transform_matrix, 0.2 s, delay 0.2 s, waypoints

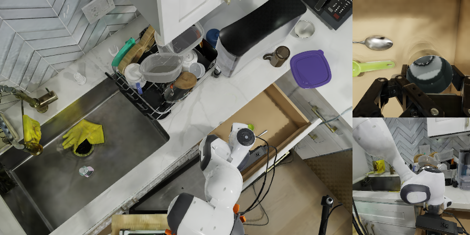R 434 -254 119, 0 0 -100, -58 82 0, 69. Camera 256 -7 1642, 21 0 -98, 0 -100 0
matrix: -0.816 -0.578 -0.005 0.434 -0.578 0.816 -0.002 -0.254 0.005 0.001 -1.000 0.119; gripper: 0.069

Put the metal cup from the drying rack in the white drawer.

matrix: -0.817 -0.576 -0.006 0.432 -0.576 0.817 0.002 -0.253 0.004 0.005 -1.000 0.141; gripper: 0.087
